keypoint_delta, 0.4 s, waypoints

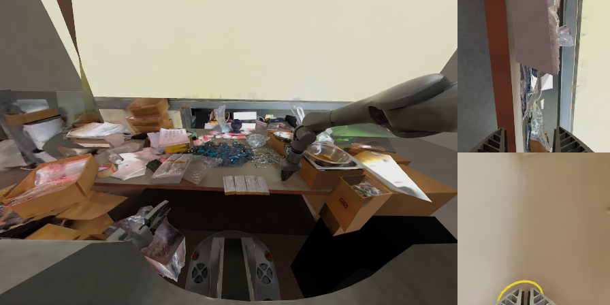R 346 547 609, 2 98 21, 100 -1 -5, 3. L -297 534 397, 33 0 94, 0 -100 0, 38. Base. Camera 564, 0 51 86, 100 0 0

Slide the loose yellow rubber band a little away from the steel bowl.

R497502500494501501503501501 L500500500500495500500504500 B500500499
